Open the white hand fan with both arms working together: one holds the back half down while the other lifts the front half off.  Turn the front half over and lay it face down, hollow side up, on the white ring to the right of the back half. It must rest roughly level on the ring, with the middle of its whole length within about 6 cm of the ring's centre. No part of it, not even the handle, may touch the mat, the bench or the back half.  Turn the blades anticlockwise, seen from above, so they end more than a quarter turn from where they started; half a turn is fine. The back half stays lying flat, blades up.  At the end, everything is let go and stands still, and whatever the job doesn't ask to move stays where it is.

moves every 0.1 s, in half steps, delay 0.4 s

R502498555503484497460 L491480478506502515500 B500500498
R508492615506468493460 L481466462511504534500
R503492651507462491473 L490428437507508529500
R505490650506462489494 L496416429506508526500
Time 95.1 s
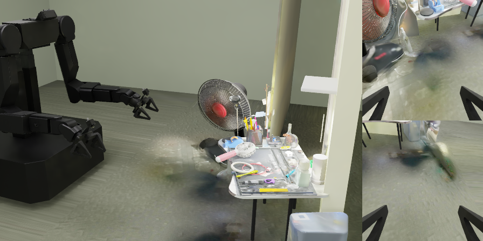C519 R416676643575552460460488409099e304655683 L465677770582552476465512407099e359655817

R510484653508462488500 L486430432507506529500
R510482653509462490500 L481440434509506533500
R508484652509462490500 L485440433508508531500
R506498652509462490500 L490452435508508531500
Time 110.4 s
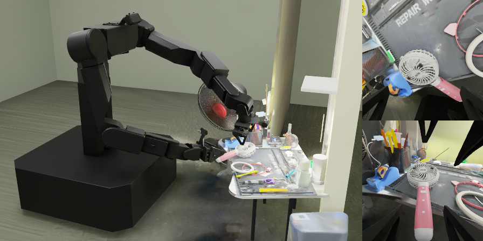C519 R546685676591514539540496408057e433652636 L574672680512596526455529416099e532591725

R500498494
hold
hold
hold
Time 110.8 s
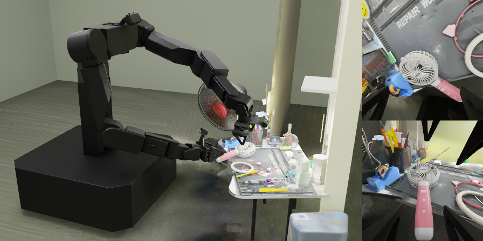C519 R546686675591514539540495409057e433652635 L575671678514596526454530416099e532591724

hold
hold
hold
hold
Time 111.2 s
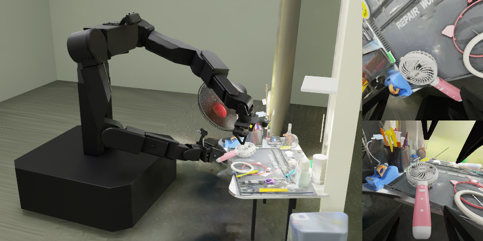C519 R546686675591514539540495409058e433652635 L574671678514596526454529416099e532590723

R510506505 L509518505
R519512510 L514534509
R519512510 L510532513
R515508518 L500534506
R511506523504498499500 L496540501
R513506523 L497538503
R511504517 L495528504
R509502518 L495522504
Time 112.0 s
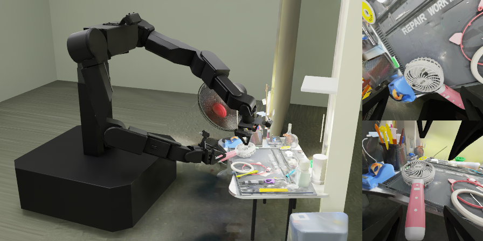C519 R548688673591514538540494408058e436651634 L579674680516595525454530416099e531591722

R507502519e519492499 L496522500
R510502520e521492498 L494526500
R507502517 L491524499
R507506506 L491524499
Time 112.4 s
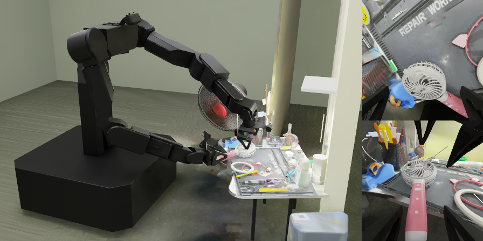C519 R550689674591514539540495408057e439651635 L580677681516595526455531416099e530594720

R507508506 L495524498
R507506508 L491522499
R506500510 L489518500
R506496515 L488514498
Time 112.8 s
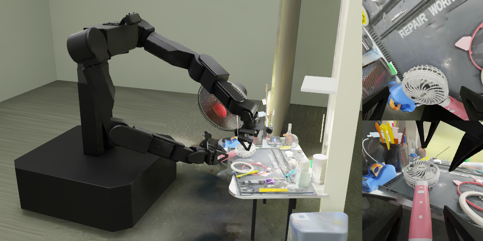C519 R551690676591513539540495409057e441650634 L581680682516595526454531416099e529595718

R506494515 L490512497
R506494515 L490510495
R506494515 L487510494
R504494511 L490510495
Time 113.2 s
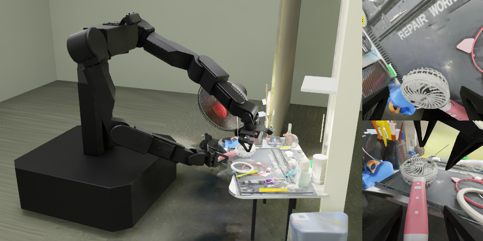C519 R551691675591514539540495408057e442649634 L582681682516595526455531416099e528596717

R501498504 L491506495
hold
hold
hold
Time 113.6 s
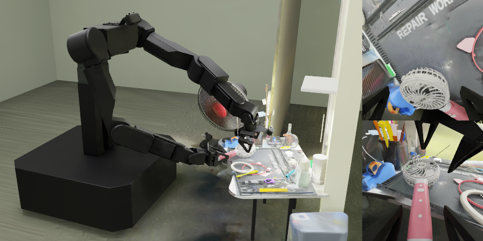C519 R552691677591513540540495409058e442649635 L581683682515595526454530416099e528596717

hold
R501498502500500500460 L502502506
R501498502500500500460 L504506509
R500498500500500500460 L505508513
R500498500500500500473 L505510519
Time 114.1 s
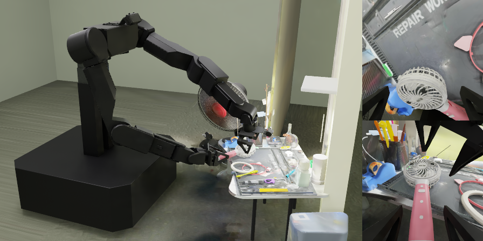C519 R552691677591513540540495409058e442649635 L580683681515595526454530416099e528597717

R500500500500500500474 L506510521
R500500500500500500474 L505510519
L505510519
L504512520
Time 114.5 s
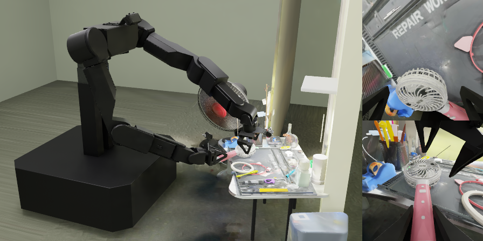C519 R552691677591513540540495409027e442649635 L581684682515595526454530417099e528597717

Re506494489 L504512520
Re506494489 L501514519
L499514520
R498498490 L498512518
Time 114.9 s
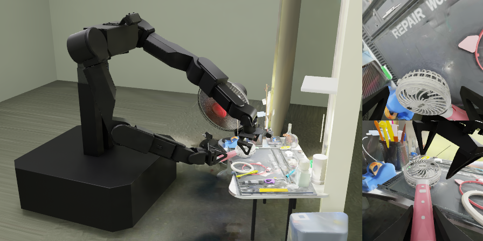C519 R552691677591513540540495409027e443649635 L581686683515595525454530417099e527598717

R500498489 L496510517
R498500490 L494512517
R499500492 L492512518
R500500494 L489514521
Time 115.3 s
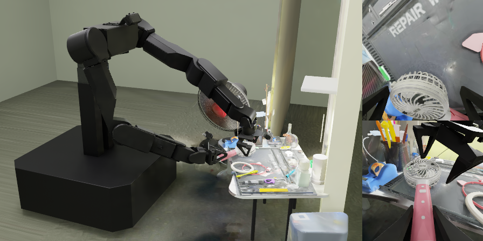C519 R552691679591513540541495409027e443649635 L580688684515596525453530417099e527599717

L489514521
L488516520
Re506494489 L486516518
Re506494489 L482518520
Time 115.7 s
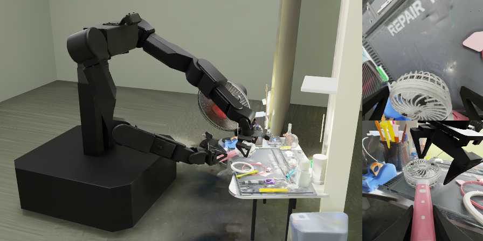C519 R552691677591513540541495409027e443649635 L580689684516595525454530416099e527600718

L482520520
R500498504 L487516516
R500498504 L494508511
R500498506 L497504508
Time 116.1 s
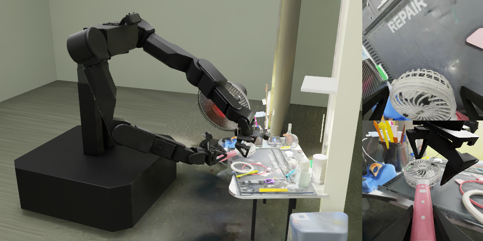C519 R552691677591513539540495409027e444648634 L578690686516595525455530416099e527600720

R498498507 L497504508
R500498504 L497504508
L497504508
R500498504 L497504508
